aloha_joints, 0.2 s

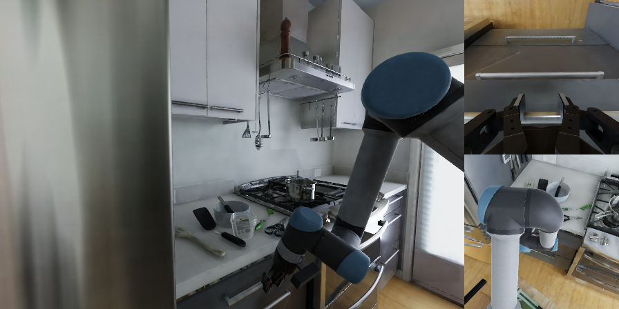R joints -148 -45 122 -189 -97 -164, 434 397 -89, 39 11 -92, -26 96 0, 43. Camera -65 718 379, 94 -34 -7, -34 -94 0
[-2.582, -0.785, 2.121, -3.304, -1.686, -2.870, 0.51]

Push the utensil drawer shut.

[-2.594, -0.777, 2.081, -3.276, -1.681, -2.881, 0.51]
